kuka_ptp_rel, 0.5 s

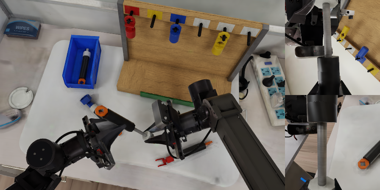R joints 26 115 98 -64 -66 -66, 297 18 147, -37 84 -39, 92 28 -27, 26. L joints -23 60 24 44 26 151, 294 92 224, 63 -77 9, 71 53 -46, 24. Camera 120 1 817, 40 8 -91, 19 -98 0

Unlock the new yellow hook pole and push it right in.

R: PTP_REL {A1 1.42, A2 7.38, A3 13.95, A4 -14.60, A5 -1.24, A6 -5.78}
R: GRIP(0.0)
L: PTP_REL {A1 6.61, A2 11.35, A3 0.73, A4 19.14, A5 16.09, A6 -2.00}
L: GRIP(0.0)
